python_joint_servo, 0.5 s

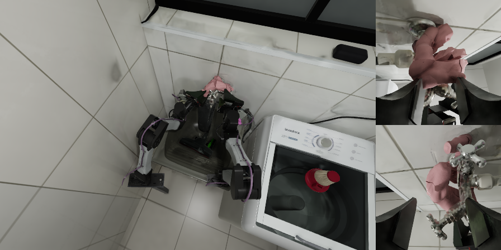R joints 1 67 33 36 10 99, 403 -217 285, 99 -16 3, 6 15 -99, 76. L joints -32 121 66 71 9 -109, 453 -121 244, 73 -64 26, 0 38 93, 42. Camera -128 -37 970, 46 2 -89, 1 -100 -2
right.servo_j([0.024, 1.177, 0.582, 0.631, 0.183, 1.728])
right.gripper.move(0.076)
left.servo_j([-0.552, 2.119, 1.144, 1.245, 0.160, -1.898])
left.gripper.move(0.042)

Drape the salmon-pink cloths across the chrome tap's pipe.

right.servo_j([0.037, 1.190, 0.604, 0.628, 0.195, 1.731])
right.gripper.move(0.070)
left.servo_j([-0.552, 2.119, 1.145, 1.245, 0.159, -1.898])
